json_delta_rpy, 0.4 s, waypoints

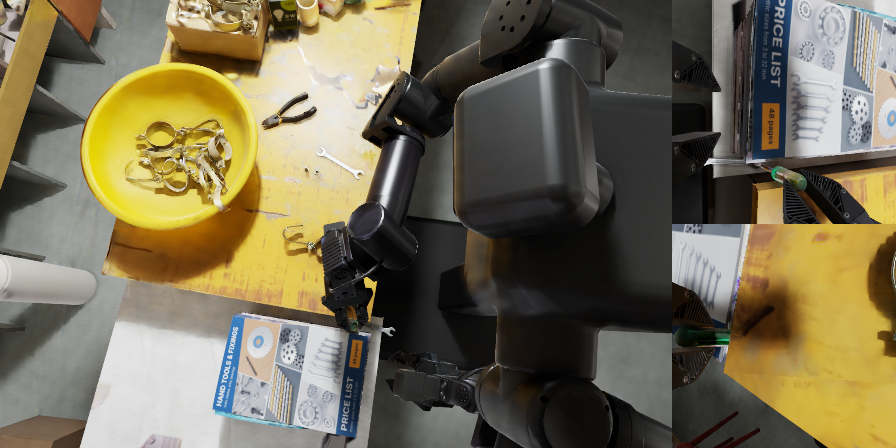R 191 169 33, -23 48 -85, -95 -32 8, 18. L 89 256 38, 48 0 -88, -1 -100 0, 37. Camera 230 165 1047, 3 -20 -98, -99 -15 0

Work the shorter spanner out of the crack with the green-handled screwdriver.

{"right": {"position": {"x": -0.8, "y": 0.1, "z": 0.1}, "rotation": {"roll": 0.1, "pitch": 0.1, "yaw": 0.0}, "grip": 0.00}, "left": {"position": {"x": -11.5, "y": -2.9, "z": -4.6}, "rotation": {"roll": 0.1, "pitch": 0.5, "yaw": 0.5}, "grip": 0.31}}
